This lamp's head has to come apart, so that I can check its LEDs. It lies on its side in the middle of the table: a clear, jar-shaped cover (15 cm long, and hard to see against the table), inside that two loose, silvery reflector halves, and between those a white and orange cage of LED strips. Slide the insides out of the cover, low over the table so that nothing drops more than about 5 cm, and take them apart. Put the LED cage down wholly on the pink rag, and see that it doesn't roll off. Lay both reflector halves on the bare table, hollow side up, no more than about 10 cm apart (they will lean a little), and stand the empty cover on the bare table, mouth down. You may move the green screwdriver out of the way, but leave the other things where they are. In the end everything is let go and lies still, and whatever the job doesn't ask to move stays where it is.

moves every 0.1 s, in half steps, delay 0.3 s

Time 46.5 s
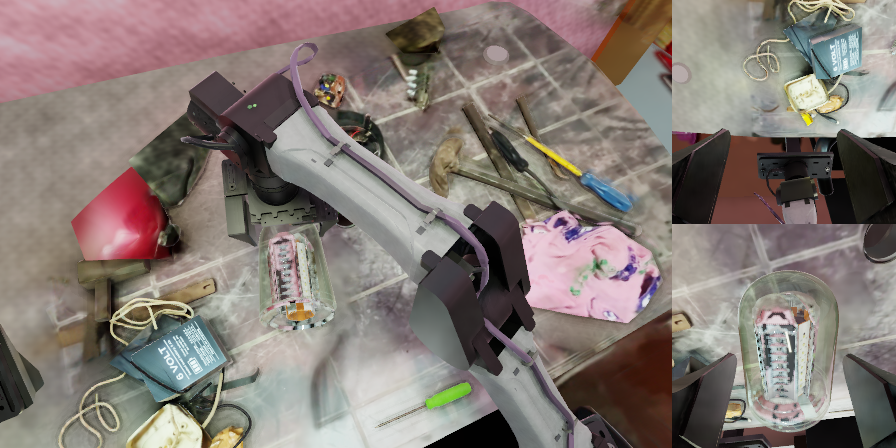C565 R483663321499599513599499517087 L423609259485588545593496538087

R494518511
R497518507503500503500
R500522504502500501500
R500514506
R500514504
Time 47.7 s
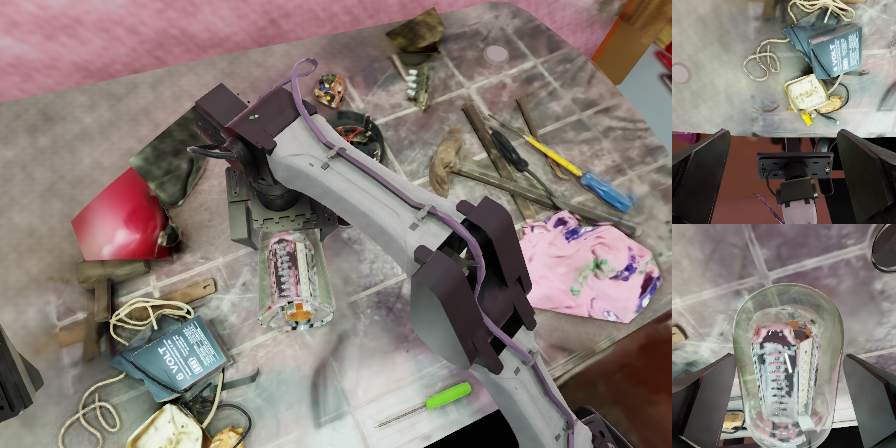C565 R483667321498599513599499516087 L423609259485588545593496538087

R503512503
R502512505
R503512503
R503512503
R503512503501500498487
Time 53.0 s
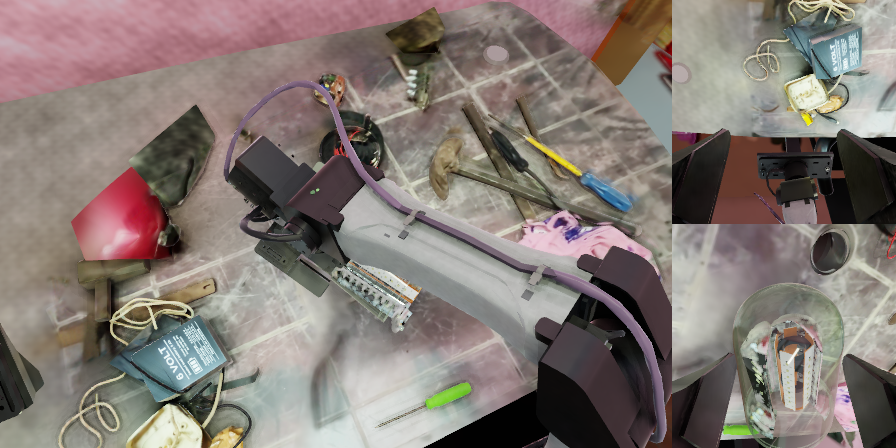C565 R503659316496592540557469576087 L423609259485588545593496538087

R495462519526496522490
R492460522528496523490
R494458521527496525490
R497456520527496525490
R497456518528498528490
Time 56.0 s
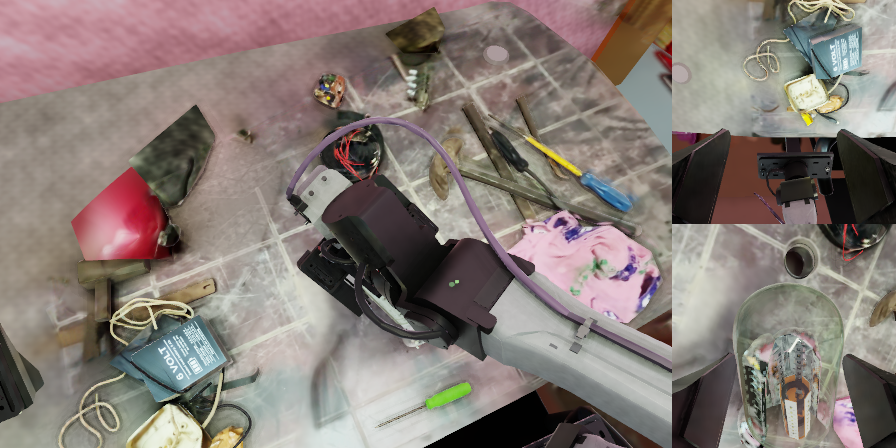C565 R509650312472575560564468570087 L423609259485588545593496538087

R483504511
R471506519496504499490
R459508530
R448508536497504497490
R446506537
R440502540497504497490
R442504540497504497490
R440506540495504496490
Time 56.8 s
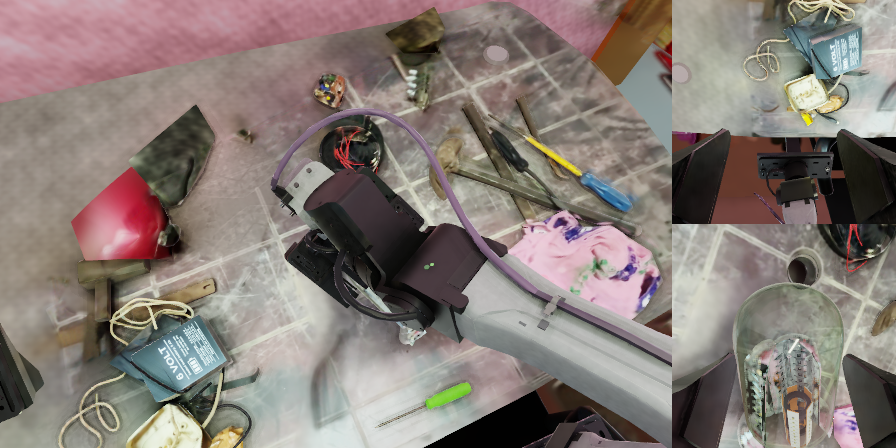C565 R504651317473576559563468571087 L423609259485588545593496538087

R444512535494504493490
R445516533493504491490
R446520529492504488490
R450524524490504488490
R456528520490504488490
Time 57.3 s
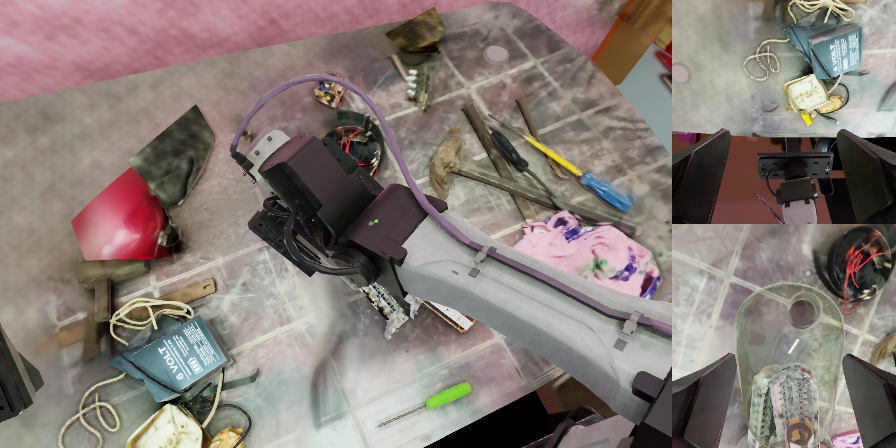C565 R492650327472575560564468570087 L423609259485588545593496538087

R471530509490504486490
R477528504490506488490
R480526501492504488490
R480524503493506491490
R483526500495506492490
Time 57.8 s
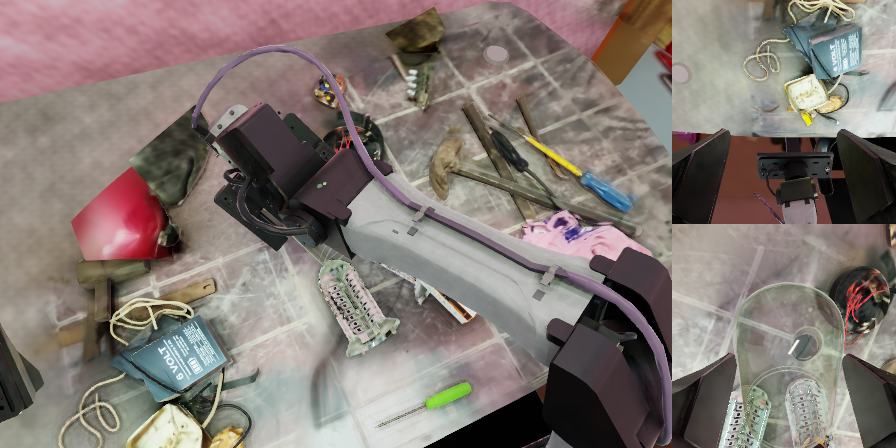C565 R483650334473576559563468571087 L423609259485588545593496538087

R485528499493504491490
R485528499495504492490
R485526501495504492490
R482524502495504492490
R485526501495504492490
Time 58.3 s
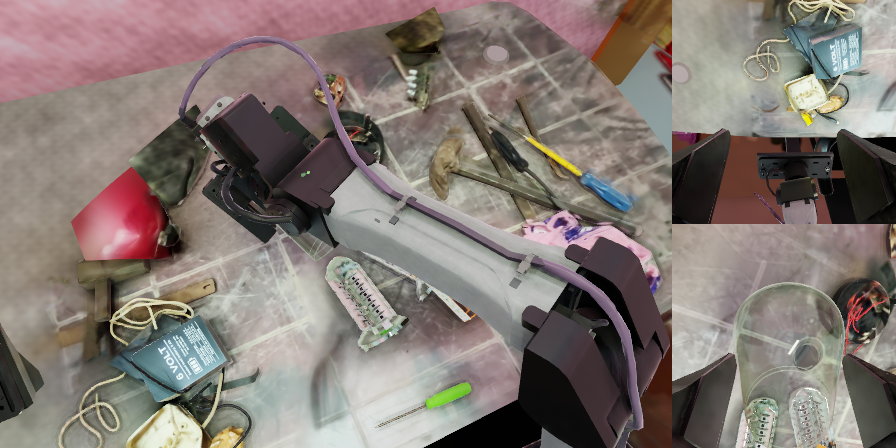C565 R480649336472576559563468571087 L423609259485588545593496538087

R489528494493504491490
R495530490493504489490
R497530490493504489490
R497530490493504489490
R497530490493504489490
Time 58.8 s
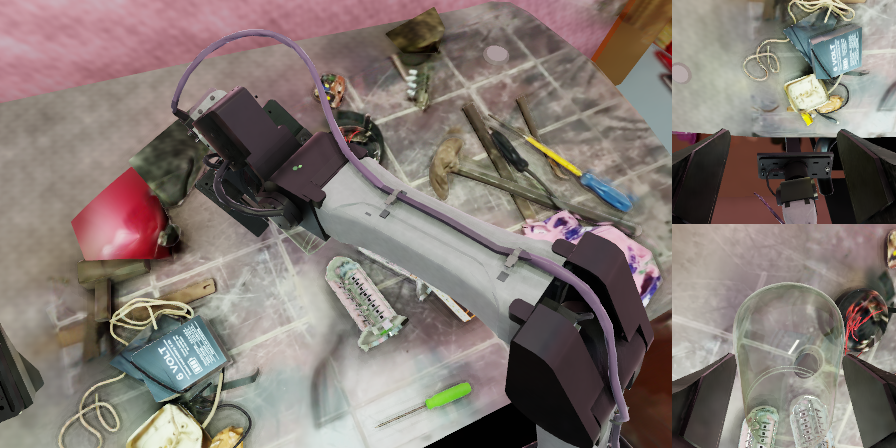C565 R478649337471575560564468570087 L423609259485588545593496538087

R500526489493504491490
R505516493496504494490
R507504498
R503498503
R501496503
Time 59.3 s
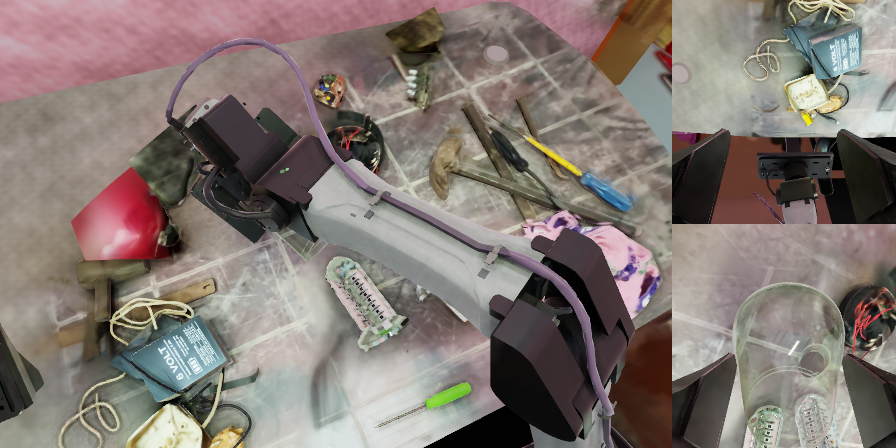C565 R477653336475578557563468571087 L423609259485588545593496538087

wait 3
R481466510510498514490
R465432519517498530490
R460412521524496543490
R456392522528494555490
R467390513531492565490
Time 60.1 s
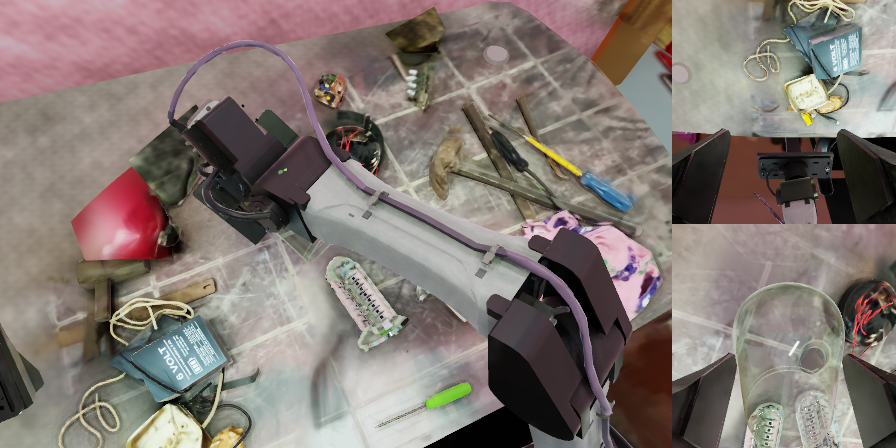C565 R477652337474577559564468570087 L423609259485588545593496538087

R471392509531490567490
R474402512532490568490
R471404519534490568490
R470406519536488569490
R468402516540486570490
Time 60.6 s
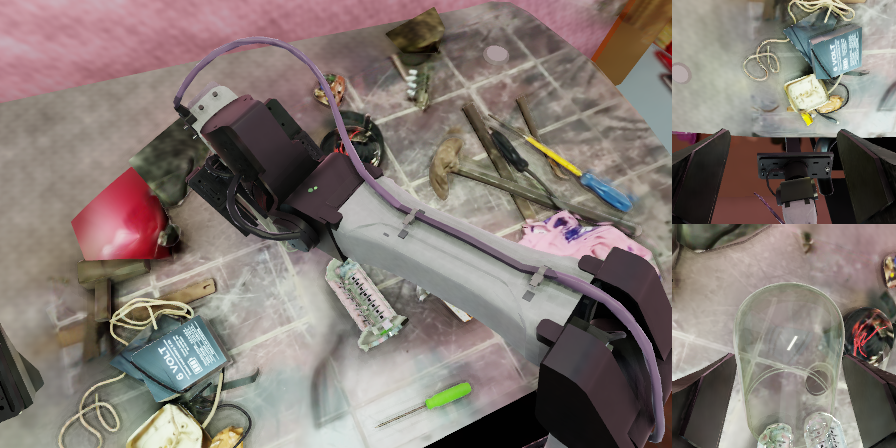C565 R474643337457561567570476567087 L423609259485588545593496538087

R467398513544484572490
R468394512547484573490
R470398506550482572490
R476404502552482573490
R482424497548482565490
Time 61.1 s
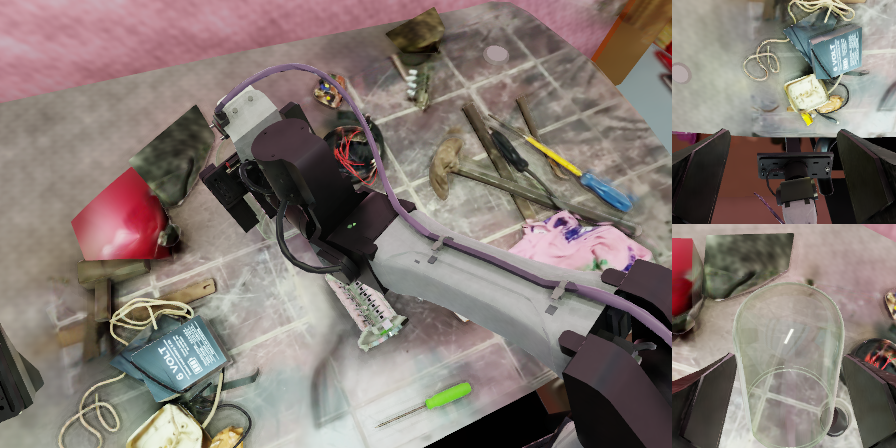C565 R472641339442537572574487566087 L423609259485588545593496538087

R488452493545482557490
R493484491536484546490
R499502487531484537490
R501498485529486532490
R504490484527486529490
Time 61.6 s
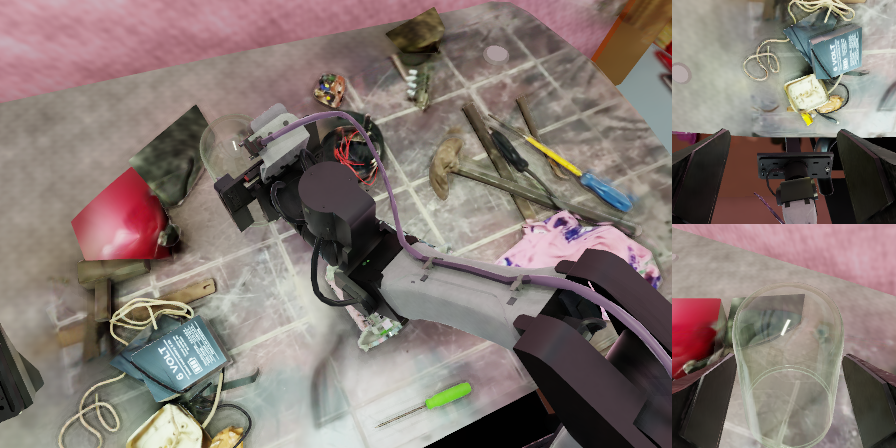C565 R469640340432506573573495568086 L423609259485588545593496538087

R506492485523488524490
R507496486517490517490
R509500488512490513490
R509498488511492511490
R509500488509492510490
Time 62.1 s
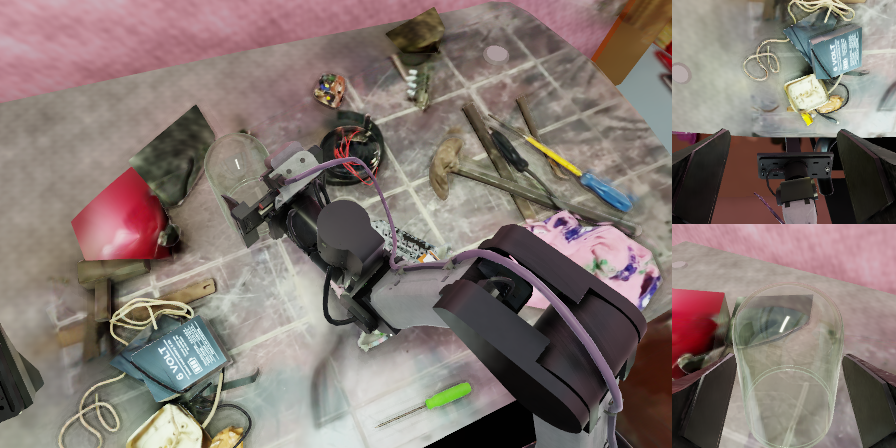C565 R468649339430495571571496570086 L423609259485588545593496538087

R509502488510492508490
R509502488508492507490
R509496488508492507490
R509496488508492507490
R509502488507492505490
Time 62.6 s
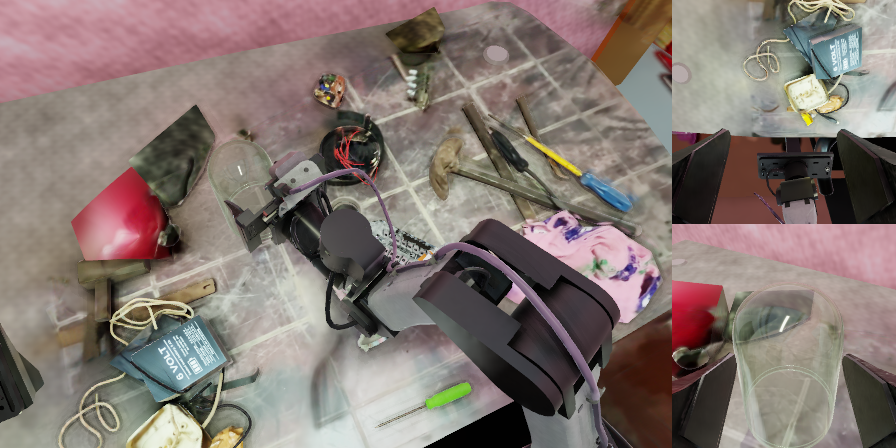C565 R469653339430495571571497570086 L423609259485588545593496538087

R509508488505492504490
R509508486504492501490
R509506486504492501490
R509506486504492501490
R509506486504492501490
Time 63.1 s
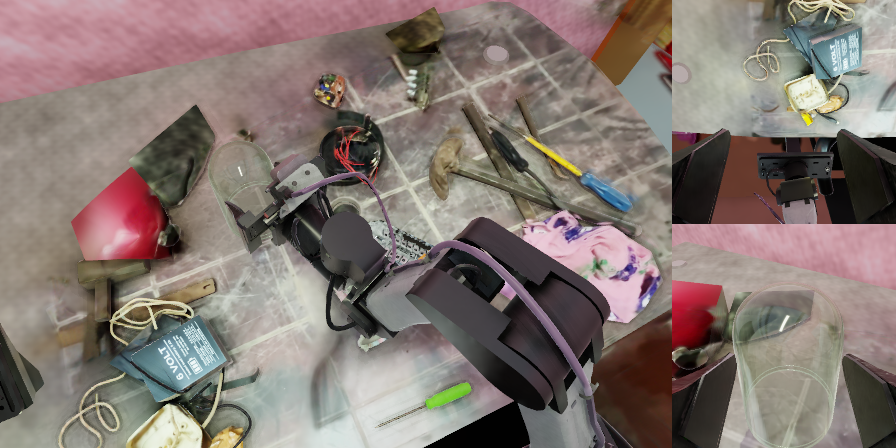C565 R469653339430493571571497570086 L423609259485588545593496538087

R509506486504492501490
R509506486504492501490
R506504489504492501490
R503504493
R500502496
R498502495
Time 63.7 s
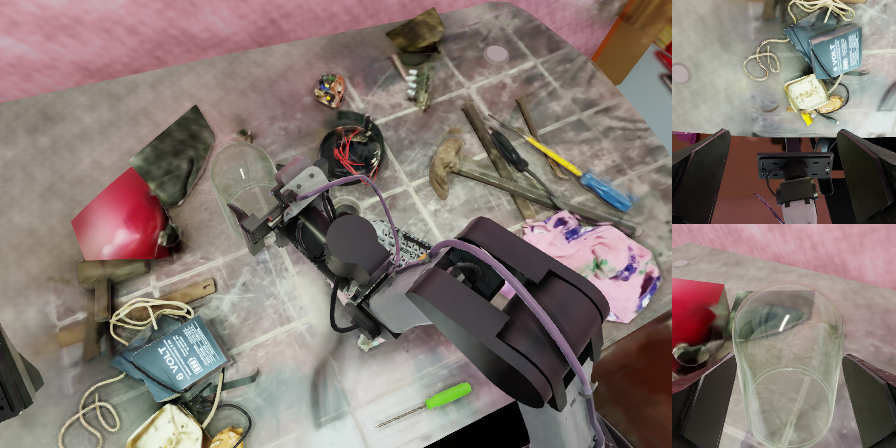C565 R470653338429492570570497571086 L423609259485588545593496538087

R497502497
hold
hold
hold
R498502499498502499514
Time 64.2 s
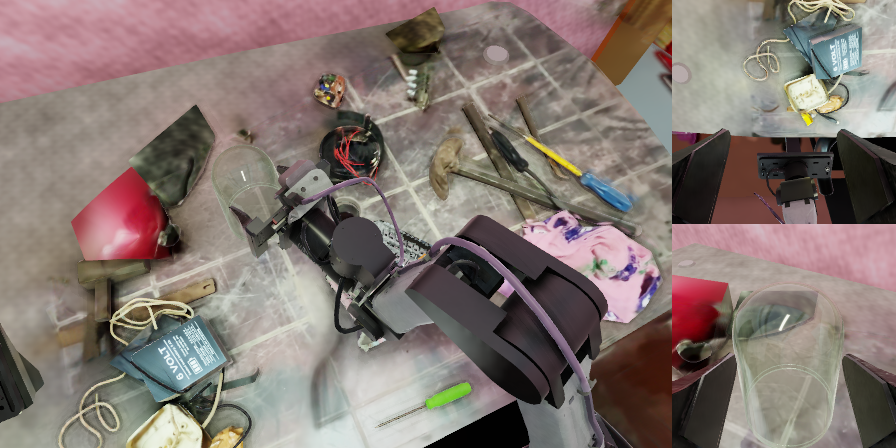C565 R470653338427491568569496573086 L423609259485588545593496538087

hold
hold
hold
hold
R511502493
